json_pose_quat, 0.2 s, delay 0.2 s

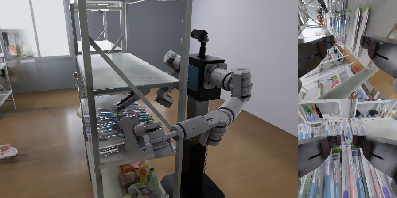R 569 -239 80, 80 -22 -56, -27 -96 -1, 45. L 682 271 107, 16 -83 -53, -11 52 -85, 101. Camera 892 1350 733, -32 -88 -34, -94 34 0
{"right": {"position": [0.569, -0.239, 0.080], "rotation": [0.059, 0.875, -0.126, 0.465], "gripper": 0.045}, "left": {"position": [0.682, 0.271, 0.107], "rotation": [0.042, -0.086, 0.870, -0.483], "gripper": 0.101}}

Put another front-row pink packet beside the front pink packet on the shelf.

{"right": {"position": [0.555, -0.239, 0.048], "rotation": [0.037, 0.876, -0.175, 0.448], "gripper": 0.036}, "left": {"position": [0.684, 0.273, 0.107], "rotation": [0.044, -0.089, 0.870, -0.483]}}
